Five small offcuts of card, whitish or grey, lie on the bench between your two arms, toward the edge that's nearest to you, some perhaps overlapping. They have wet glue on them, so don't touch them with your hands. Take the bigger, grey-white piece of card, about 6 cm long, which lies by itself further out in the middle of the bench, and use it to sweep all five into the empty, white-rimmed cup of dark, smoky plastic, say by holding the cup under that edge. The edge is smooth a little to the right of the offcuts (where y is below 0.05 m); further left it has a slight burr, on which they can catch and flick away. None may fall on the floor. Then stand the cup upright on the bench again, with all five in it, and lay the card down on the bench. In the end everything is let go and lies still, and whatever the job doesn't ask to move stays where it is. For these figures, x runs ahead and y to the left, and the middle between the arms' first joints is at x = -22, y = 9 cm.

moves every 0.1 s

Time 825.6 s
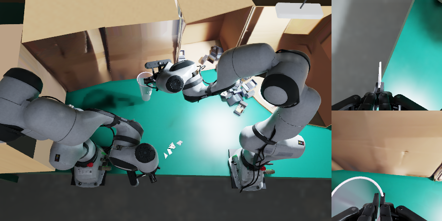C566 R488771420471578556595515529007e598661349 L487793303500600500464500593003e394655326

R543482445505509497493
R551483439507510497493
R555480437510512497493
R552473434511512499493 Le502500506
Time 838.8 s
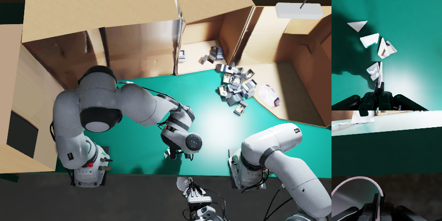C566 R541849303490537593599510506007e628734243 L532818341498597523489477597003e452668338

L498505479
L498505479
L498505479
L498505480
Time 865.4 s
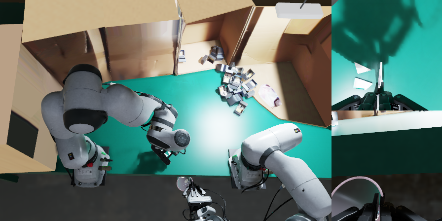C566 R542849303491537592599510506007e628734243 L506818341483597518433475570003e442662335

L503501493
L505502491
L506502489
L507503487
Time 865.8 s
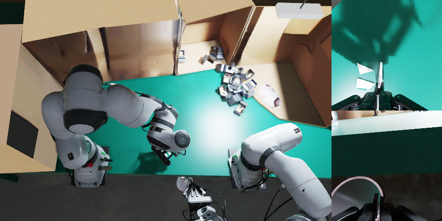C566 R542849303491537592599510506007e628734243 L507818340483597518433476570003e442662334

L508503485
L509503484
L510503483
L511504482
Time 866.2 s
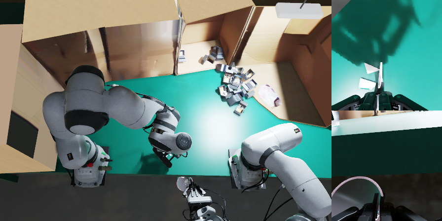C566 R542849303491537592599510506007e628734243 L509818338484597518434476571003e444663334

L511504482
L511504481
L511503481
L511503480
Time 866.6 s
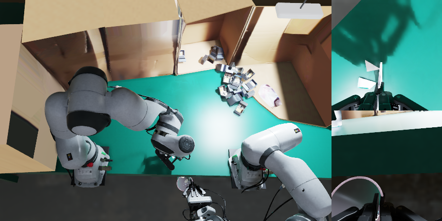C566 R542849303491537592599510506007e628734243 L513818335485597518434476571003e446664334

L511505480
L511506479
L510507479
L510507479
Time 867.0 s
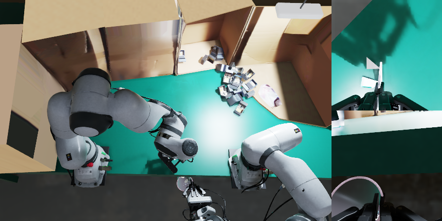C566 R542849303491537592599510506007e628734243 L516818332485597519434476571003e448665333

L510506479498498500498
L511506478497498500498
L511506478497498500498
L511506477497499501498
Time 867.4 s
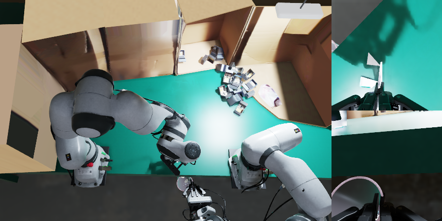C566 R542849303491537592599510506007e628734243 L519818329485597519433476571003e449666333

L511506477498499501498
L512506476498498501498
L512506476498498501498
L511508477497498501498
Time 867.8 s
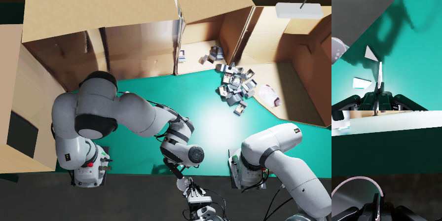C566 R542849303491537592599510506007e628734243 L522818325485597519433476571003e452667332

L507508481497498501498
L506505483497498501498
L506504482497499501498
L507504481497499501498
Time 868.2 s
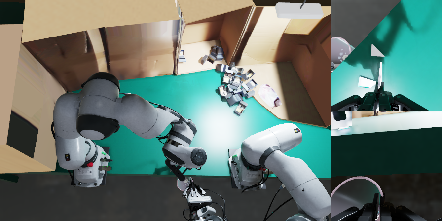C566 R542849303491537592599510506007e628734243 L524818324485597519433476571003e453668332

L506503482497498501498
L505500483497498501498
L504502484497498501498
L502502486497498501498
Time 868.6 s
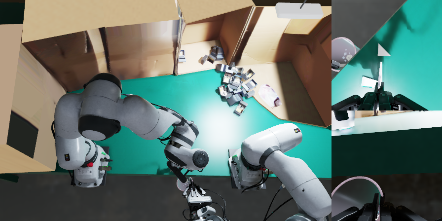C566 R542849303491537592599510506007e628734243 L526818322486597519434476571003e454669331

L501502488497498501498
L500501489497498501498
L499502489497498501498
L500500500500500500498
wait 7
R502500500 L501501499499501500498
R504500500 L502502498498502501498
R510500500 L504503496498504501498
R515500500 L505504494497506501498
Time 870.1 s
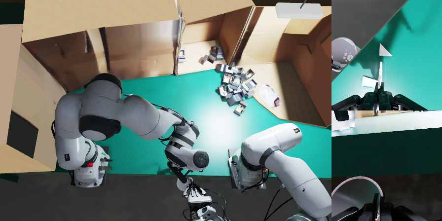C566 R542848303490536593599510507007e629734243 L527818321486597519434476571003e455669331

R517500499 L506504492497509501498
R518501499 L507504491498510501498
R515501499 L508504490498511501498
R512501499 L508504490498512501498
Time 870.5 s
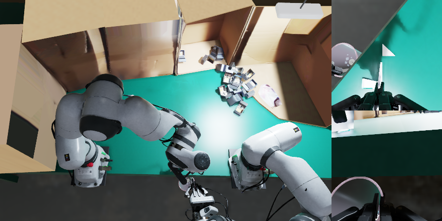C566 R544848303488535593599510509007e632734244 L528818319486597519439477576003e455670331

R510502499498503500493 L508504490499512501498
R509502498498503500493 L508504490499512501498
R509502498498503500493 L508504490499510501498
R508501498499503500493 L508504489499509500498
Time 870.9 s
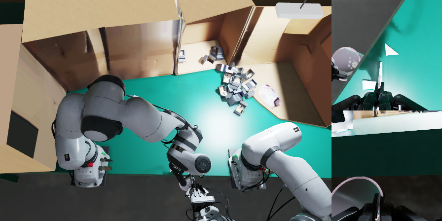C566 R545848303489536593599510508007e632733244 L530818317488597519446477581003e456670331

R506501498 L507503489499507500498
R504500499 L507503489499505500498
L507503488499504500498
L507503489499504501498
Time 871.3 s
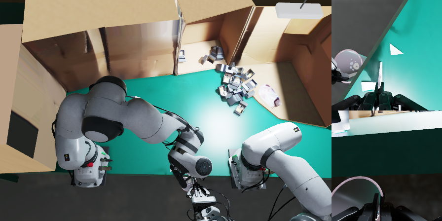C566 R547848303491537593599510506007e632732244 L531818314488597520447477582003e457671331

L507503489499504501498
L507503489499503501498
L507503489
L506503489
